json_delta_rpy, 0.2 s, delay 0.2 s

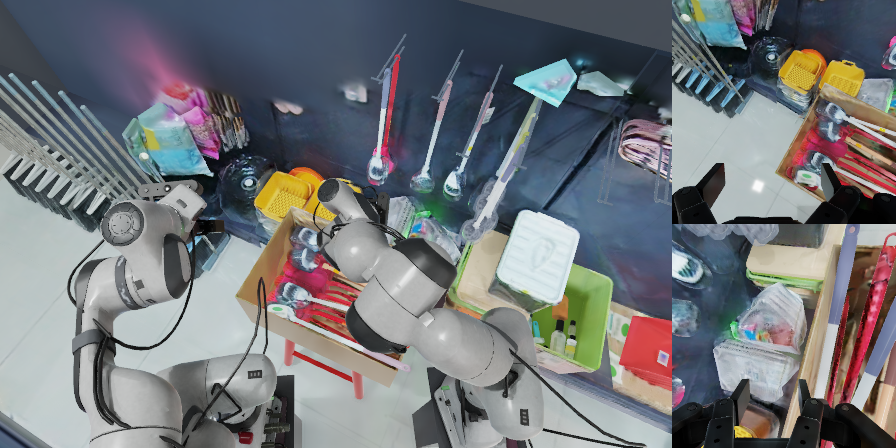R 525 -102 816, 18 -44 -88, -94 19 -28, 48. L 350 364 1145, 48 -1 -88, 3 -100 3, 88. Camera -154 39 1988, 51 0 -86, -5 -100 -2

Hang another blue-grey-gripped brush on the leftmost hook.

{"right": {"position": {"x": -16.0, "y": 1.3, "z": -5.3}, "rotation": {"roll": 2.3, "pitch": 1.7, "yaw": -3.7}}}
